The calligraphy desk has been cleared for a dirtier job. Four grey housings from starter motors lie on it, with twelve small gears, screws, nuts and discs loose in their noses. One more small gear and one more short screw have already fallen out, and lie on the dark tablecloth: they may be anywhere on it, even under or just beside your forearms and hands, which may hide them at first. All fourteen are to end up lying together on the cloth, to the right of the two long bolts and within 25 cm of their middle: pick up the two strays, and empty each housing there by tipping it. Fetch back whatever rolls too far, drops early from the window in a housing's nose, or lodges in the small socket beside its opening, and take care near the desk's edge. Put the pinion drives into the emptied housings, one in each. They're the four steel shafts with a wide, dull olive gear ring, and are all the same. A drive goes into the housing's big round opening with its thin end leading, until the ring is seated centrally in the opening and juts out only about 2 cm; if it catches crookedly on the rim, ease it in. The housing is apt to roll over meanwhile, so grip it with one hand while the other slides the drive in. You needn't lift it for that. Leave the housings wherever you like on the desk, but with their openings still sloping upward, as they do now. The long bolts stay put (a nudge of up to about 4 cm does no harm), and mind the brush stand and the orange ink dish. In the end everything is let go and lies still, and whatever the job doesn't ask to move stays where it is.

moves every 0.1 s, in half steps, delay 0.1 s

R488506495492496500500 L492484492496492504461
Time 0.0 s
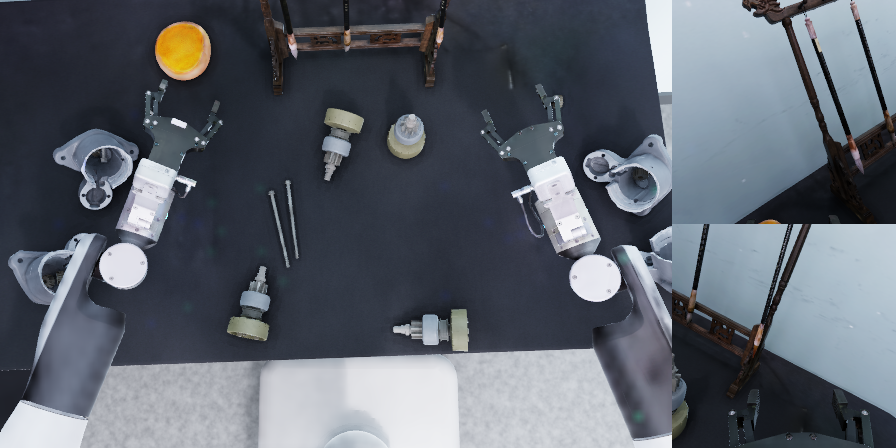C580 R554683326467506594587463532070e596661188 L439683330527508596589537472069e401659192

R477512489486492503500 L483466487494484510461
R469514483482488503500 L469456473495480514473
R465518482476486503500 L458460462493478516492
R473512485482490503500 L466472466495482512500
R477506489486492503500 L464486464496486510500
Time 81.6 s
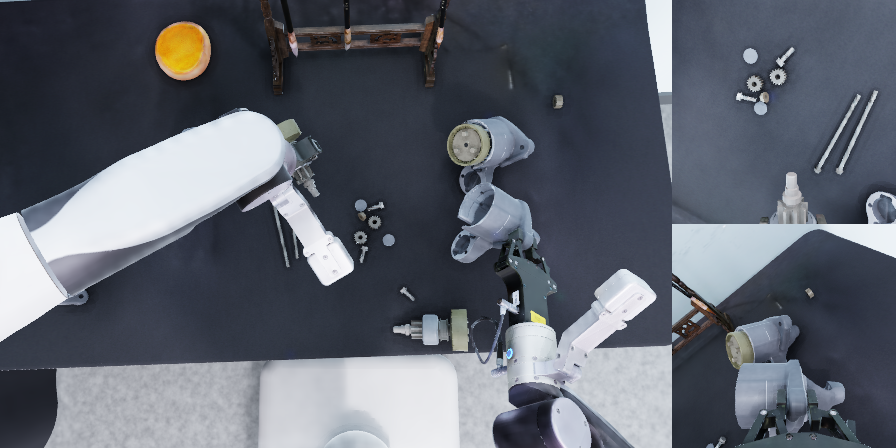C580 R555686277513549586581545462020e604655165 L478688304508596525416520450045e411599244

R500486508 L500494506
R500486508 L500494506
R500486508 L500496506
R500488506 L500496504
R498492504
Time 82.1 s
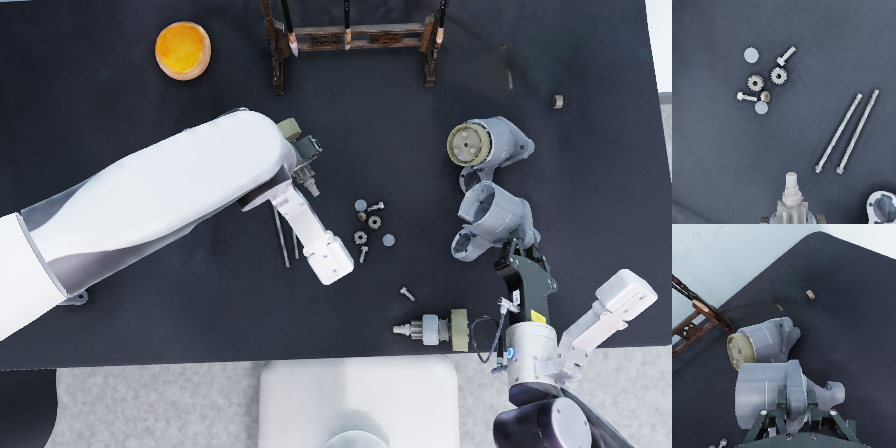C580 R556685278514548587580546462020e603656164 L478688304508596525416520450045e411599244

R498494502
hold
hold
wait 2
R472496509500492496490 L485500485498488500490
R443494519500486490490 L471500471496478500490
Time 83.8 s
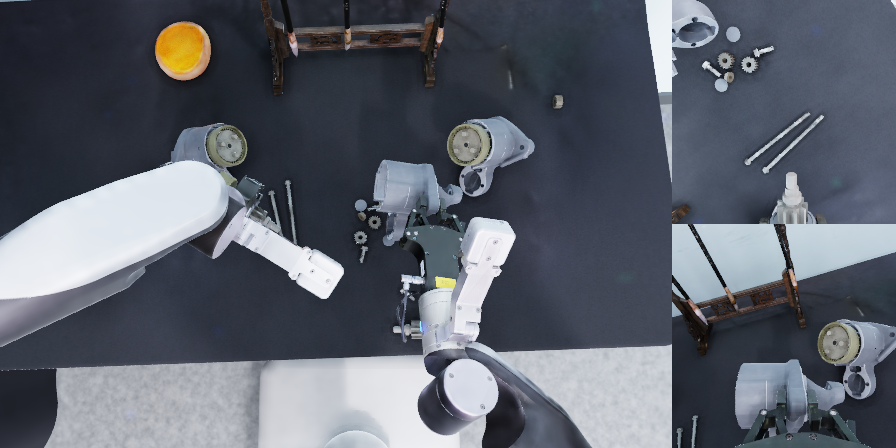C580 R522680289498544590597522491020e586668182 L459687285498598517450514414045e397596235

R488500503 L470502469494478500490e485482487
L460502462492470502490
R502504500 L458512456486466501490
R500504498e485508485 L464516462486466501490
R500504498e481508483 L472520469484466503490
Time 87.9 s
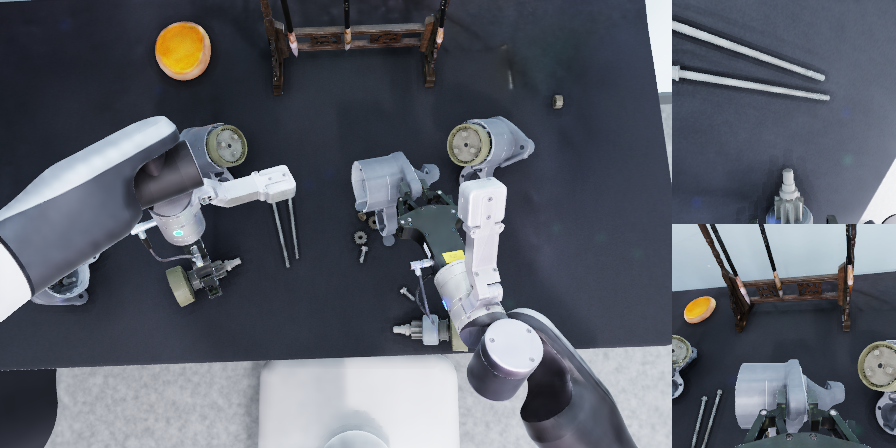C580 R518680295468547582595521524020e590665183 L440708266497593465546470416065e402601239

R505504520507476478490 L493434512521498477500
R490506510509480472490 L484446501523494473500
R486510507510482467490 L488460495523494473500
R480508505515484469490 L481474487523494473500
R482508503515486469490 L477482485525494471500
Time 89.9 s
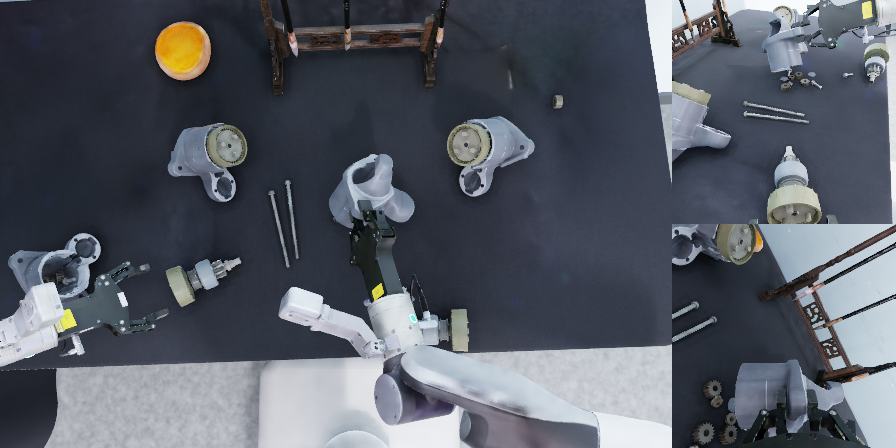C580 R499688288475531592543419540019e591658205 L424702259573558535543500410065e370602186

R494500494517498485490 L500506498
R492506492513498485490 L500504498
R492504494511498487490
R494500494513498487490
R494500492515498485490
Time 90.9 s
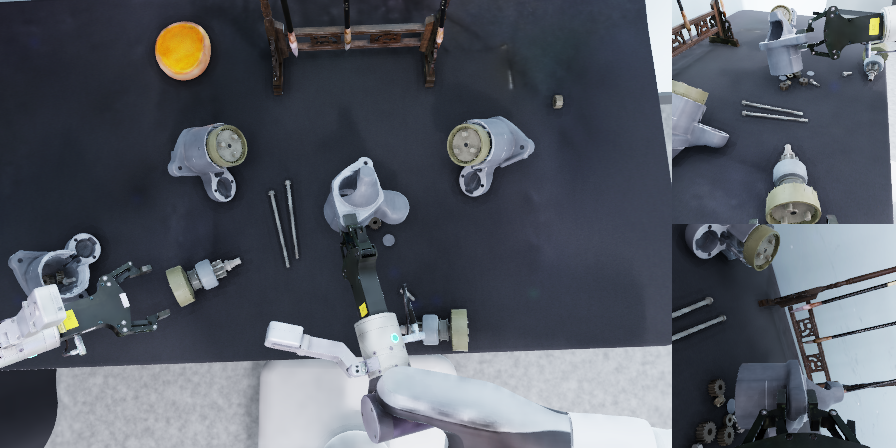C580 R495690284474521594526408527019e588659208 L424703259574558535542501409065e370603187

R506498504 L498504496
R504498504
hold
hold
hold
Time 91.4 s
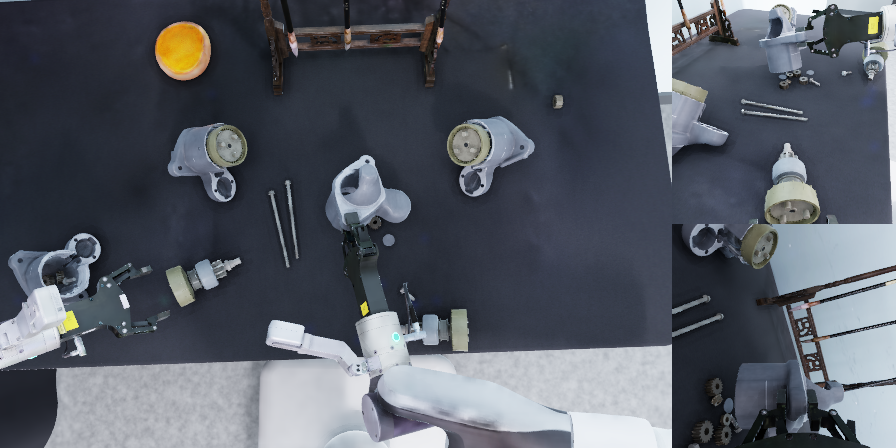C580 R496689285475520595526407526019e588659208 L424703258574558535542500409065e370603187

hold
hold
R504492504494500506490 L514518505498498502500
R508484508487500513490 L531536511
R515474515479500521490 L540534508
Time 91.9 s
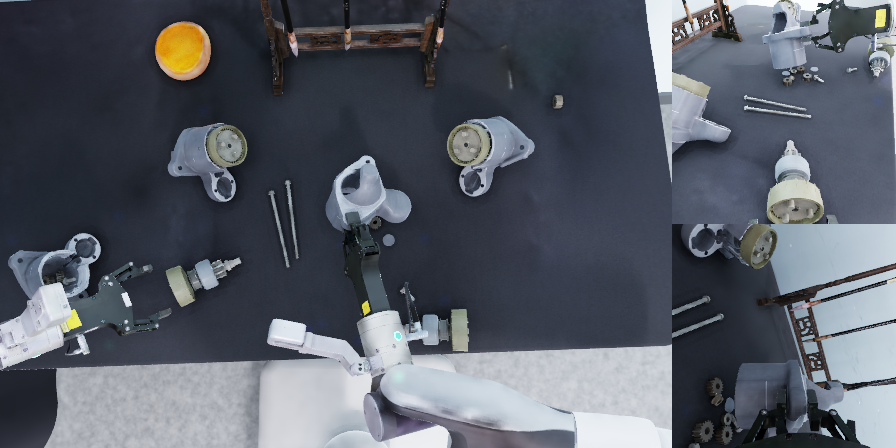C580 R496689285474522594529409529019e589658207 L425705259572559536544500410065e370604188

R517466519475500527490 L534526508
R521456525477502529490 L520514505
R523450529477502531490 L508504502
R524444537483504529490 L502500502500500500460
R522436543491508524490 L504500502500500500460
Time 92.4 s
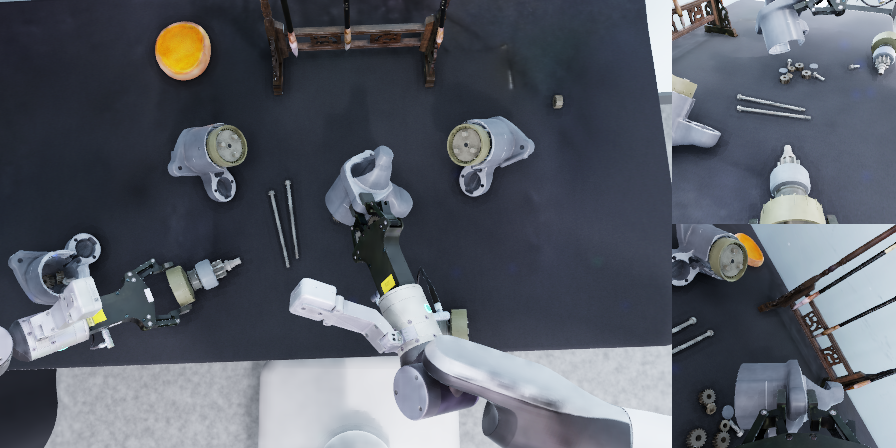C580 R501680291468535588550427547019e597653207 L430710261573559535543500410064e371606194

R518436541493508524490 L504500500500500500460
R509460522497504514490 L504500500500500500460
R513462521495504514490 L502500500500502500460
R517454529491506522490
R524442539493510524490
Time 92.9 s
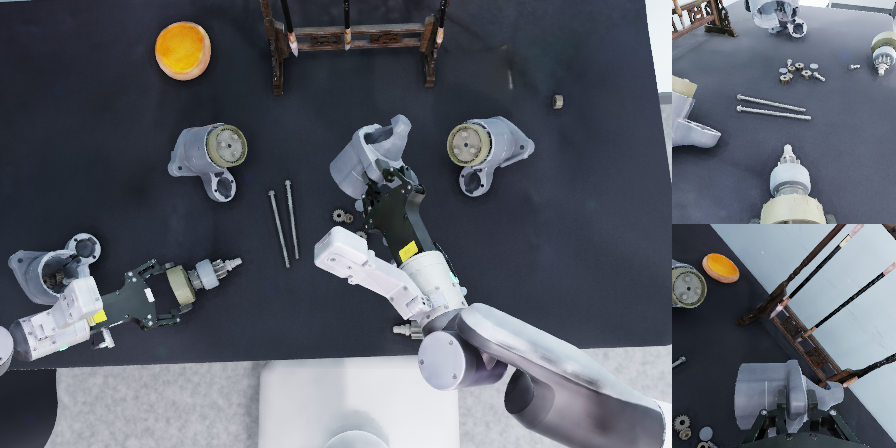C580 R505668299467535588564440548019e599652207 L430710261573559535543500410063e371606194

R533450528491510526490 L502496500496500508490
R543454522489510531490 L504494502493500516490
R535468514493508520490 L502492502495500512490
R544480506493508520490 L502490502505504514490
R556484499489508529490 L502488504513508521490
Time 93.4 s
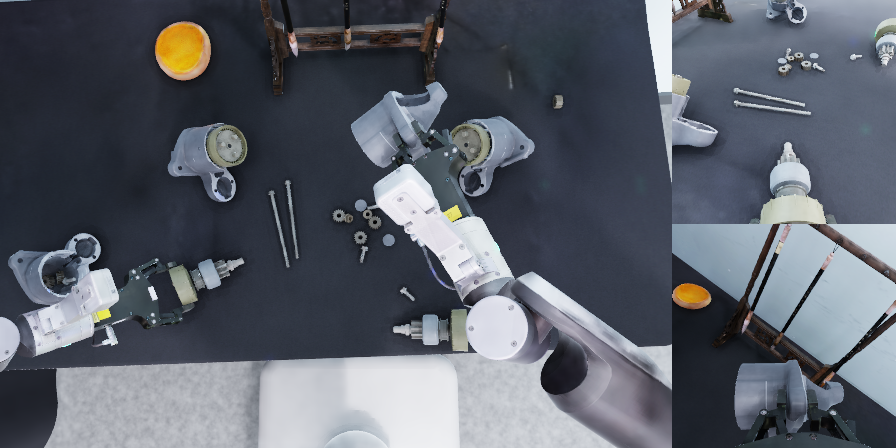C580 R515657306468534588580460545019e601651204 L431709261567567532542501409063e371604192

R552488501493508520490 L502490504511506517490
R550496494493506520490 L500490504513506513490
R555500485489506527490 L500490504519510515490
R562502489491508520490 L500490504519508513490
R560500489493508522490 L502490506519508513490
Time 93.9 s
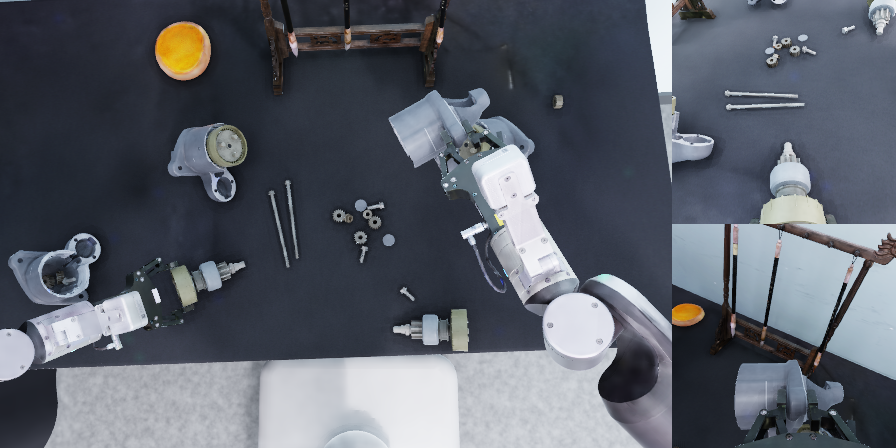C580 R530655305467534588589481541019e608649193 L431708261558573536532520407063e370603187

R561500485491508526490 L502490506521510515490
R559502487491508520490 L502490504519510513490
R559504485491508522490 L502490504517510513490
R563504483489508527490 L502490504521510515490
R555508485491508520490 L502490504519508511490
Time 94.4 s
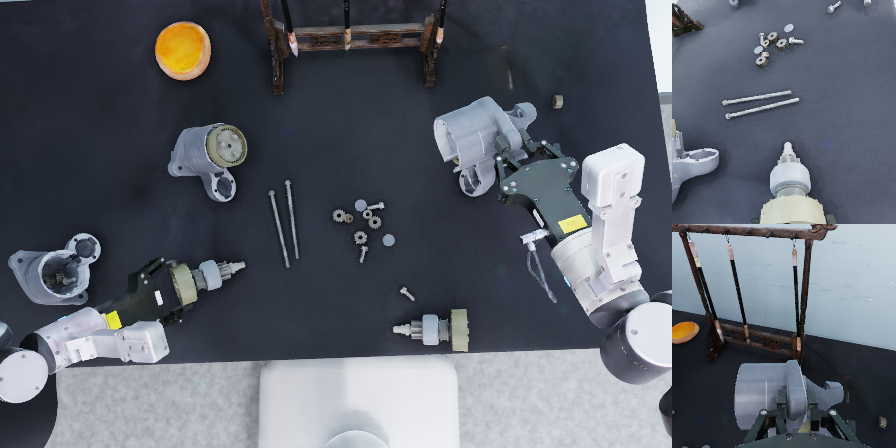C580 R546655302467533588594504534019e615644181 L431707262551574543519540410063e370602184

R553516483491508522490 L504490502517508511490
R557524475489508529490 L504490504521512517490
R551524479491508520490 L504492502517510513490
R541534474491508520490e496498450 L504492500515510511490
R538540468491508526490e489504442 L502492502519512513490
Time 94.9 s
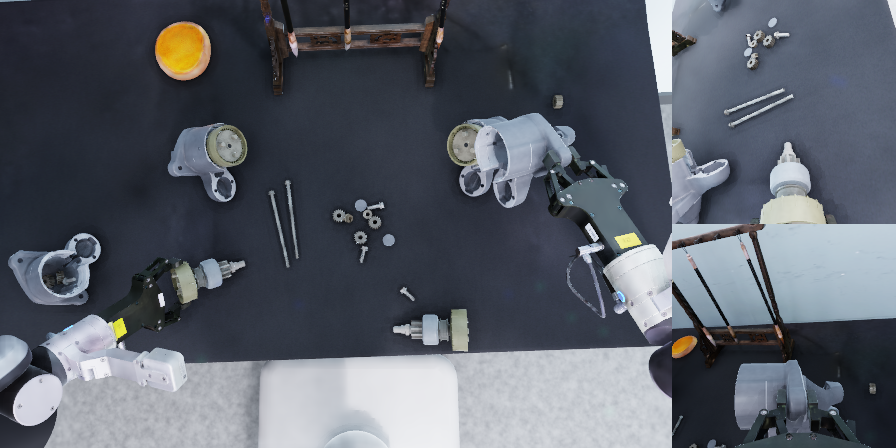C580 R560659298468533589594525525019e618638168 L432705262546573551504556417063e370602182

R538544468489508525490 L502494500517512511490
R530550466491506522490 L502494500515512511490
R522554463493506522490 L502494502515512511490
R520562459491508522490 L502494502515512511490
R513540473495506516490 L502496500510508508490
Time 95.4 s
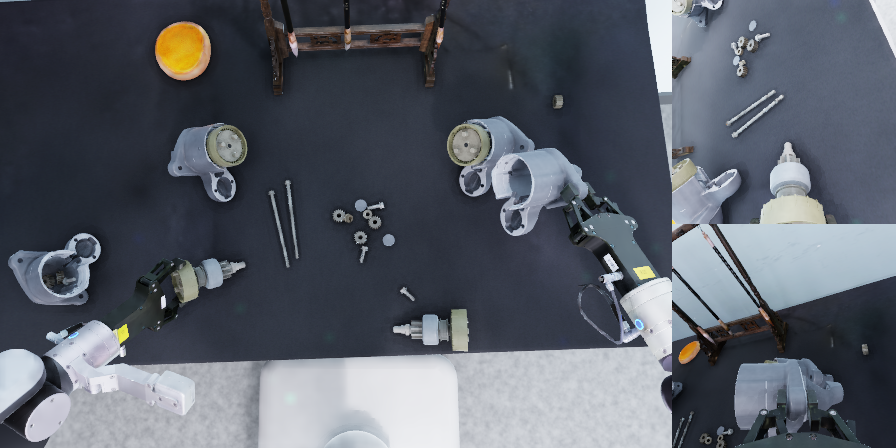C580 R568671290467534588588544516019e615639156 L432704263544570556486567427063e370602181

R509540474495504516490 L502496500510506508490
R508546468497504518490 L502496500515510511490
R512560461493506520490 L502496500515512511490
R507542474495504514490 L500498500508508508490
R507538476497504514490 L500496500513510511490
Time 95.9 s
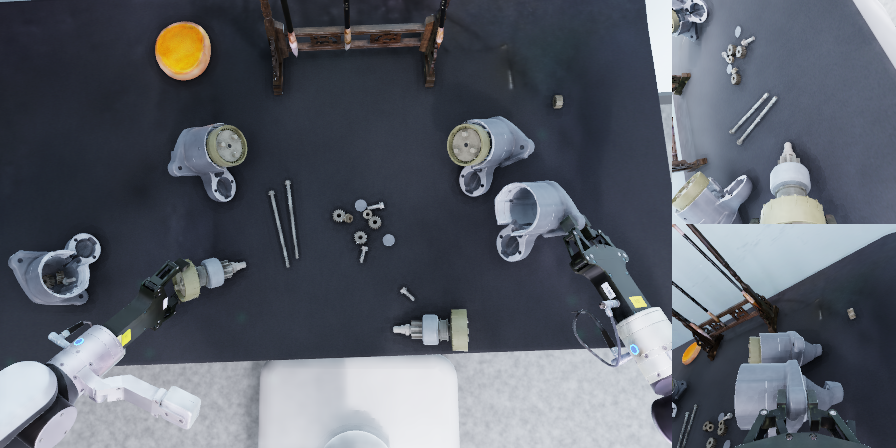C580 R572684282467534588583556509019e611641149 L433703263543567560474573437063e370602181

R505538474497504516490 L500494502519516515490
R505538476495504514490 L500496500515512511490
R499512488498502508490 L500486500515512513490
R496498496 L500474502521516517490
R494494500 L500478502514510509490
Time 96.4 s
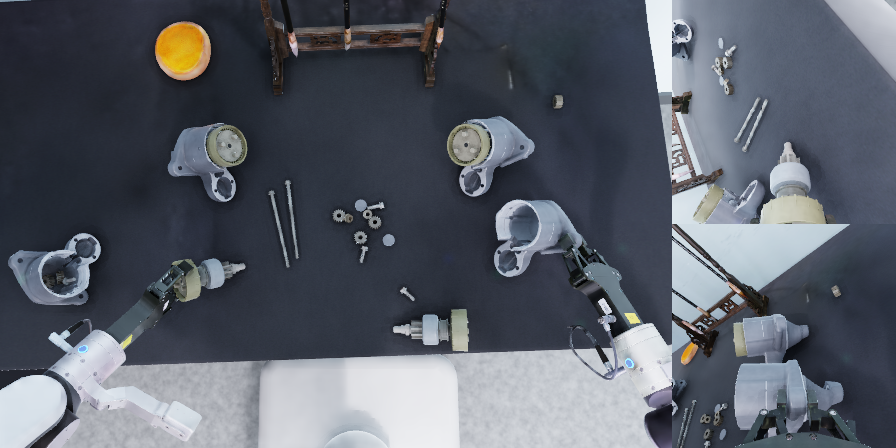C580 R574692278468535588579562505019e608642146 L434701263542564564456577453063e370602180

R494492500 L500478504
R494492500 L500476504
R494492500 L500474506
R496494500 L500478506e500490492
L502478506e500490494
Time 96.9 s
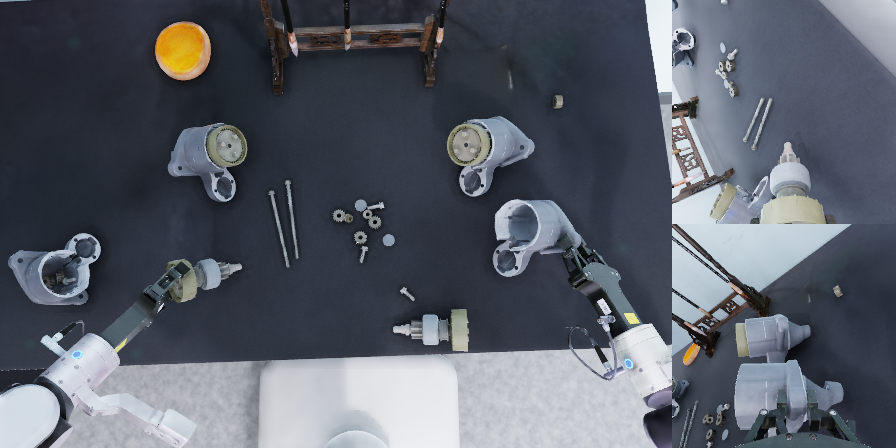C580 R574692278467534588578562505019e608642145 L434696263542562566453577457063e370600175

L502482500
L500482502
L500486504
L500490504
L500492504
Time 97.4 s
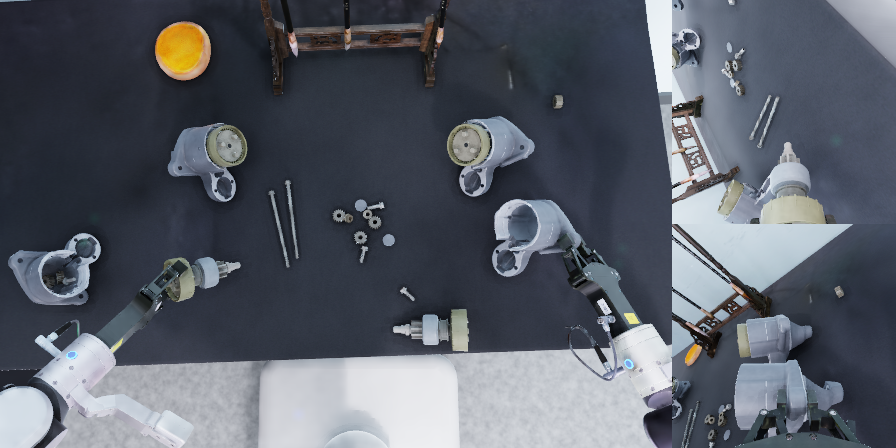C580 R573691278467534588578563505019e608642145 L434693263543563565453577457063e370599174

L500492504
L500494506
L500494506
L500496504
hold
hold
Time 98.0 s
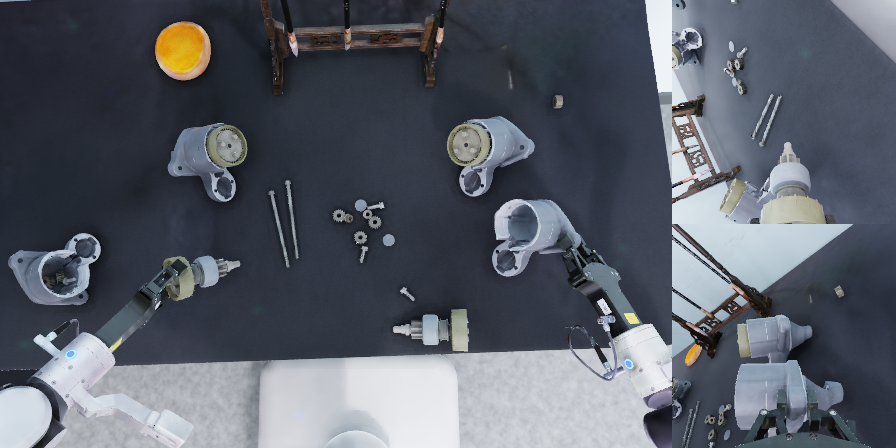C580 R573691278467534588578563505019e608642145 L434693264543562566453577458063e370599174

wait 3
L527492511502508504490
L551486520504518508490
L571480525506524506490
L571482525506522506490
L571482525506522508490
L551486516504516506490
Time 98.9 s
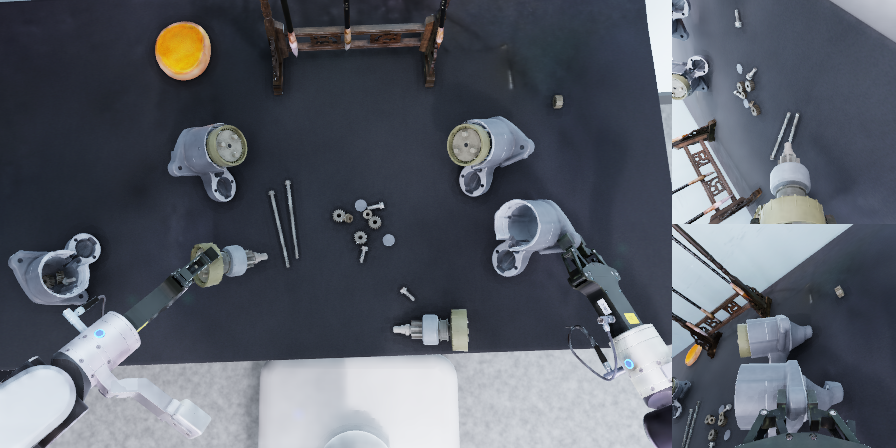C580 R573691278467534588578563505019e608642145 L447690269549562561442575469063e370602183

L553484515504514504490
L561486517506516504490
L573480520510520504490
L549488514506514504490
L549488514506512504490
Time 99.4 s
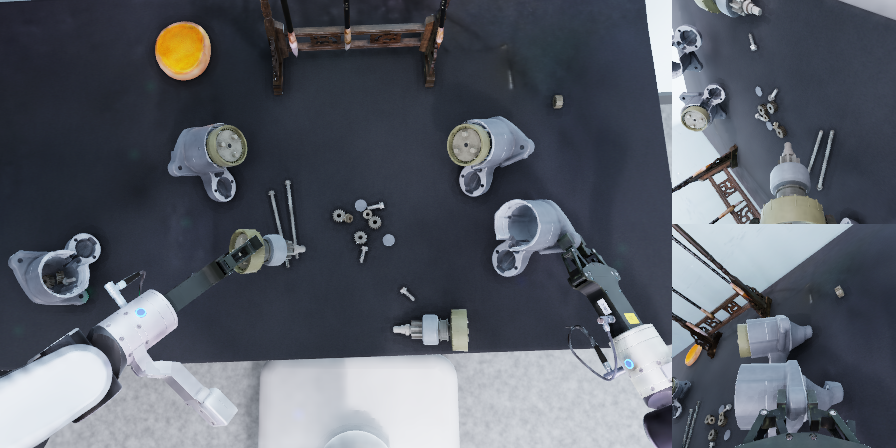C580 R573691278467534588578563505019e608642145 L461686273555561557436575481063e371605194

L559488517508514504490
L575482518510516504490
L549488514506510504490
L551488510506510502490e516518533
L561488513508512502490e520522541
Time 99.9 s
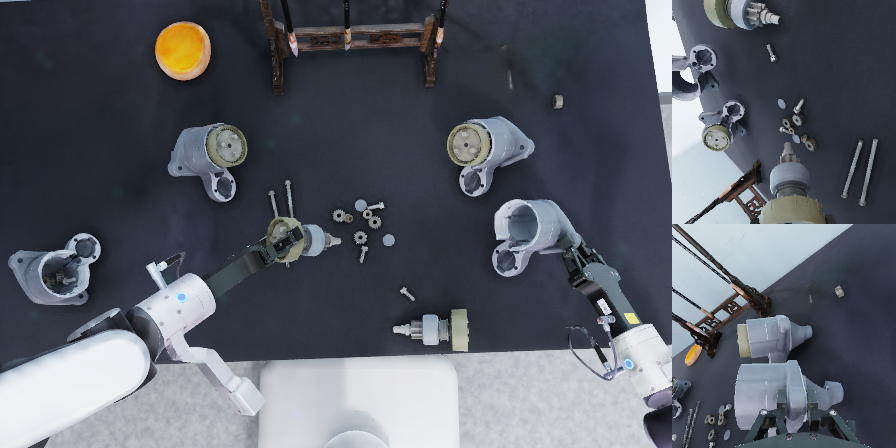C580 R573691278467534588578563505019e608642145 L475683277559560554432573493063e375607206

L575486510508514500490
L548492508506508502490
L550490508508508502490
L563486511510510500490
L576480508510512500490
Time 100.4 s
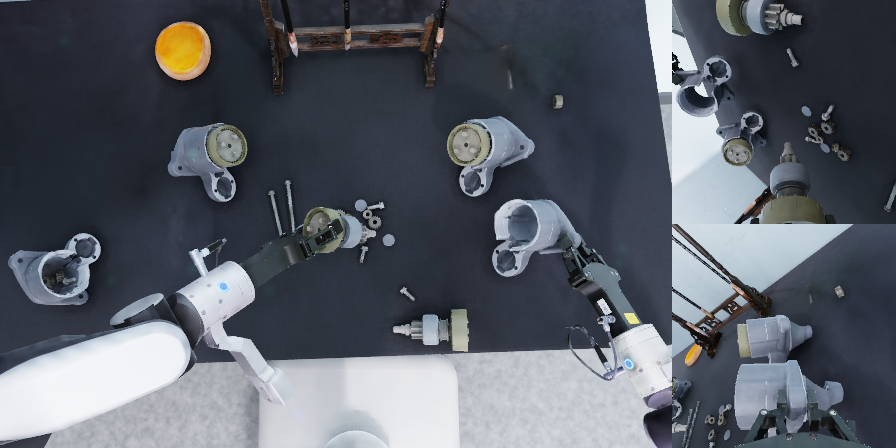C580 R573691278467534588578563505019e608642145 L489680279563557553431573504063e381611216

L548488506508508500490
L550486506508508498490
L560488507508506500490
L576484504510508498490
L554488501508506498490e529520525
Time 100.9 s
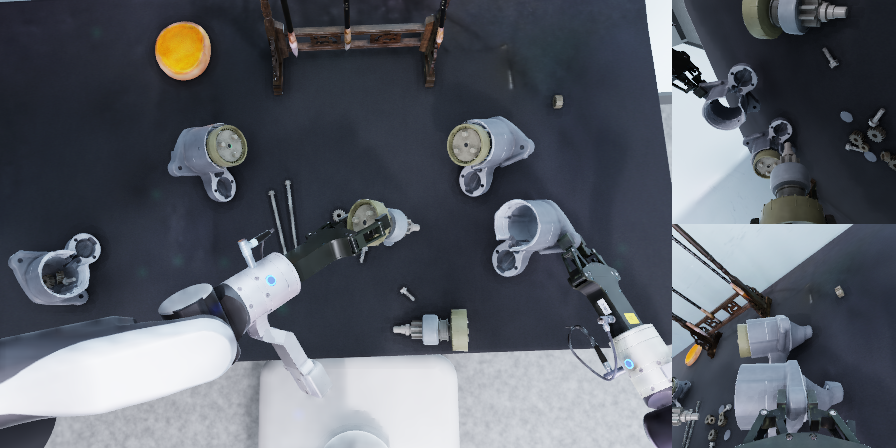C580 R573691278467534588578563505019e608642145 L505676281568552552433573514063e389614226

L550490502508506498490e529522523
L556490501508506498490
L560486499508506498490
L550488500506504498490
L532494500
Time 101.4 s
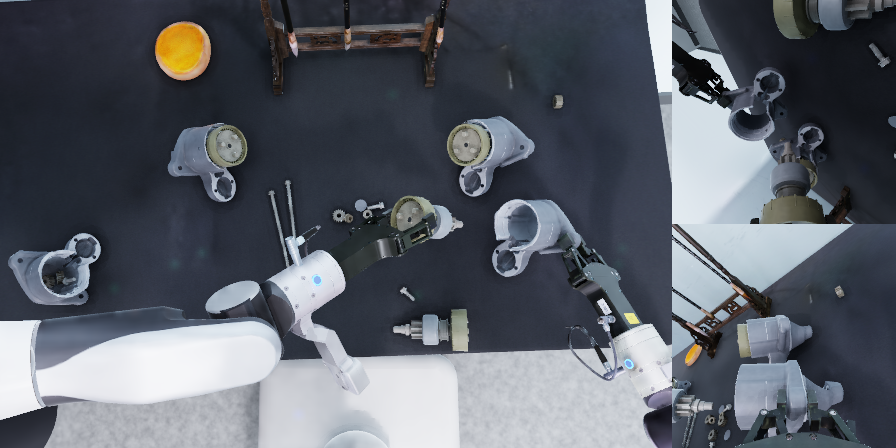C580 R573691278467534588578563505019e608642145 L519674281571548551435573523063e397618233

L526494499504502498490
L524494501
L522494499504502498490
L518494501
L516496501504502498490
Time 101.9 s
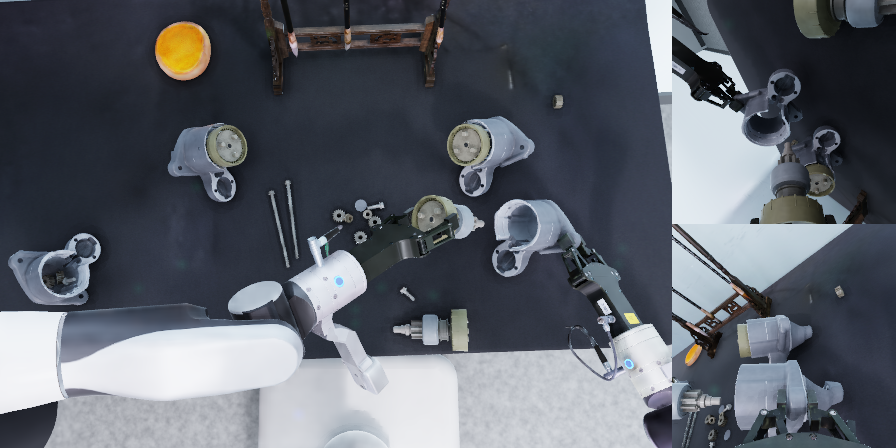C580 R573691278467534588578563505019e608642145 L525672281573546551436573526063e402619236

L516496499
L516496499
L516496499502500500490
L510496502
L504498502
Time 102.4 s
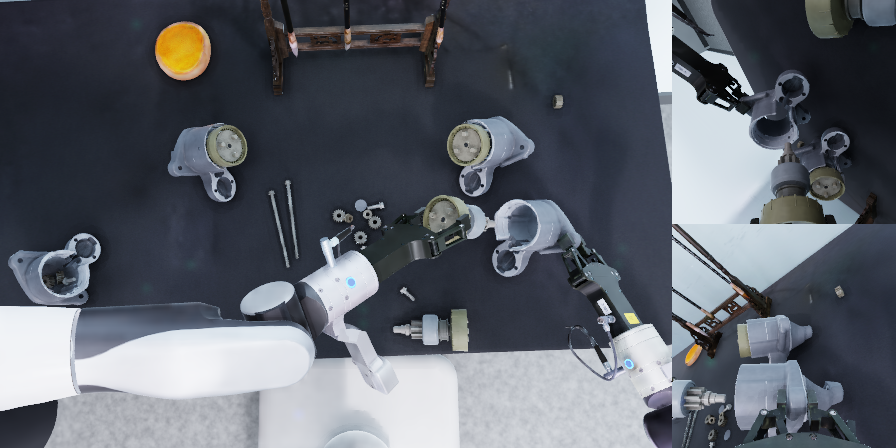C580 R573691278467534588578563505019e608642145 L528672281574544551437573527063e404620238

hold
hold
hold
hold
R500522500500504498490 L504506500494494498490
R500544498500510496490 L508512500488488497490
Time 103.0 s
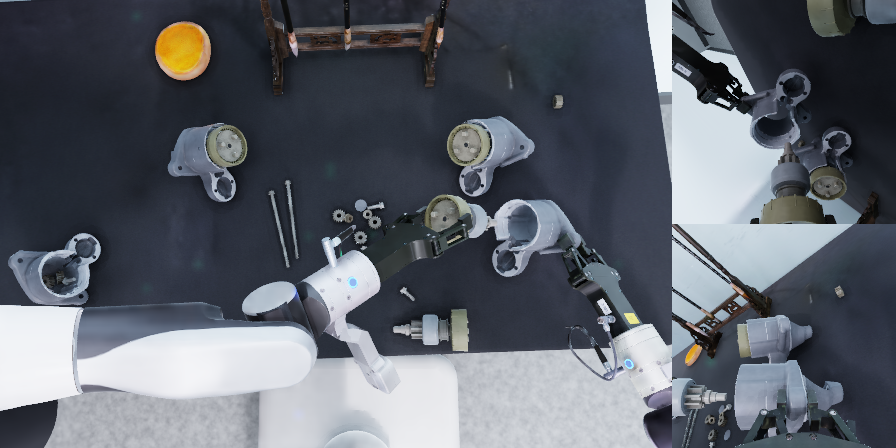C580 R573692278468533589578563505019e608642145 L528672281573544552437573526063e405621238

R500542498498508498490 L514518495480484497490
R498524500 L518522495474480497490
R500510502 L524524495474480495490
R500506500 L528528495474480495490
L542538496484490499490
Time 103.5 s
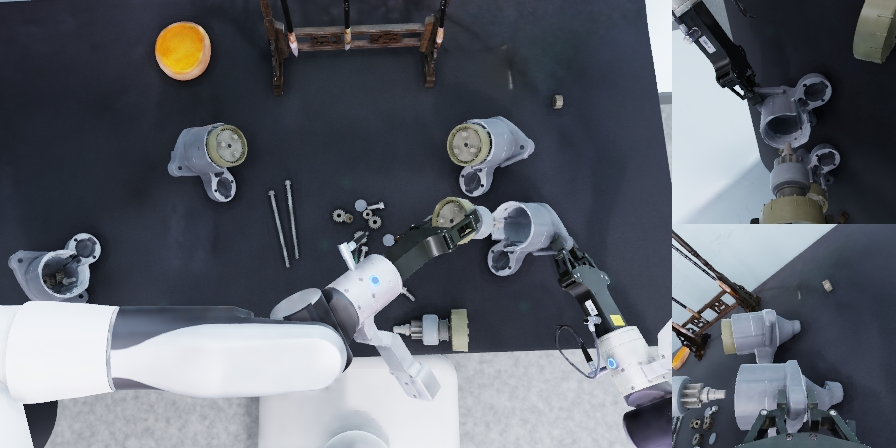C580 R573698278472534590579562502019e605645145 L532677281565553554437578499063e412626240

L556542499
L546536500
L542534498
L542534500
L540532498
